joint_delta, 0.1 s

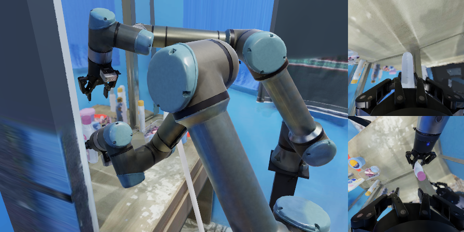R joints 114 -55 50 -101 -110 50, 713 84 328, 37 -20 -91, 47 88 0, 60. L joints 72 -57 112 -206 -99 6, 723 143 152, 77 -41 -50, 47 88 0, 39. Camera 92 791 645, 36 -84 -41, -92 -40 0

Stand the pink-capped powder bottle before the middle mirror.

R488475545467510463501 L503512508480515491461
